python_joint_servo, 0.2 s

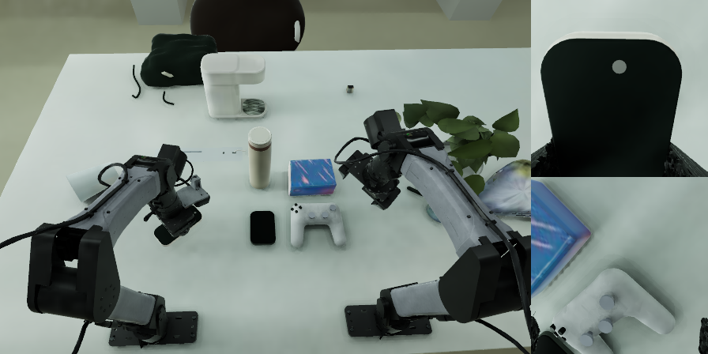R joints 9 81 72 -67 -1 55, 284 -230 159, 24 5 -97, -70 -69 -20, 93. L joints -10 85 57 -63 0 38, 237 239 73, 0 0 -100, -75 -66 0, 59. Camera -118 35 826, 55 -3 -83, -4 -100 2
right.servo_j([0.162, 1.412, 1.259, -1.171, -0.012, 0.959])
right.gripper.move(0.093)
left.servo_j([-0.179, 1.475, 1.001, -1.092, -0.006, 0.659])
left.gripper.move(0.059)

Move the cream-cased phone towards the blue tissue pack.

right.gripper.move(0.094)
left.servo_j([-0.350, 1.477, 0.999, -1.070, -0.001, 0.397])
left.gripper.move(0.019)
